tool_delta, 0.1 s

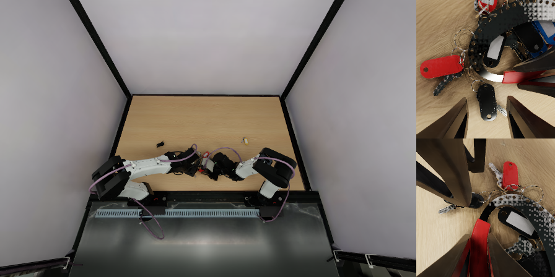R -21 934 322, -75 64 16, 23 2 97, 18. L -81 906 326, 28 94 22, 86 -14 -49, 39. Camera 950, 0 87 50, 100 0 0

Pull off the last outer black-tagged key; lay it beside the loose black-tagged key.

R499504500497499501482 L499499500500500500499
